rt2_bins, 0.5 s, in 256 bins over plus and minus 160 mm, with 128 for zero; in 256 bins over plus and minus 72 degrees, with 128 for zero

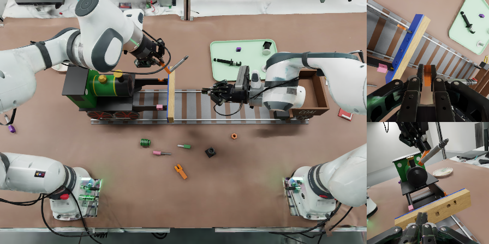R 335 -60 260, 24 92 -30, 92 -31 -23, 0. L 417 115 345, 19 -38 -90, 48 -77 43, 11. Camera -92 21 1039, 35 1 -94, 0 -100 -1

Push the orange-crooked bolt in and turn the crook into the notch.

0 148 164 59 120 115 131 255 151 181 73 157 126 100 254
